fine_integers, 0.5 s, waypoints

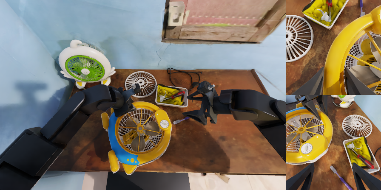R 424 -134 199, 28 71 -65, 93 -37 0, 69. L 458 79 124, 21 -51 -83, -93 -36 -1, 36. Base. Camera 219 24 622, 51 2 -86, 1 -100 -1
42363,-13375,19873,-20609,-14022,-9528,6897,45818,7854,12409,22529,-15511,6964,3564,0,0,0

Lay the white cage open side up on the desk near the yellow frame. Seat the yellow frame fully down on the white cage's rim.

42373,-13370,19867,-20604,-14030,-9516,7024,45504,7522,12255,22456,-15439,6934,0,0,0,2
